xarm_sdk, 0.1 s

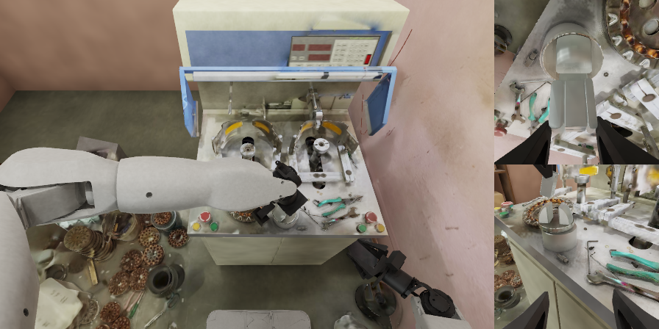R 329 -264 92, 70 69 -19, 71 -71 2, 53. L 453 -64 158, 20 -22 -95, 78 63 2, 37. Base. Head 0 58. Camera 160 60 834, 53 0 -85, 0 -100 0
right.set_servo_cartesian([329.1, -264.4, 91.9, 173.7, -78.9, 51.1])
right.set_gripper_position(500)
left.set_servo_cartesian([453.4, -63.5, 157.9, 178.9, 17.4, 128.7])
left.set_gripper_position(349)
base.move(0.0, 0.0, 0.0)
head.move(0.0, 57.9)

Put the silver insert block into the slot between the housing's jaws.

right.set_servo_cartesian([329.2, -264.4, 92.0, 173.7, -78.9, 51.0])
right.set_gripper_position(506)
left.set_servo_cartesian([459.1, -65.2, 148.8, 179.7, 17.9, 128.4])
left.set_gripper_position(0)
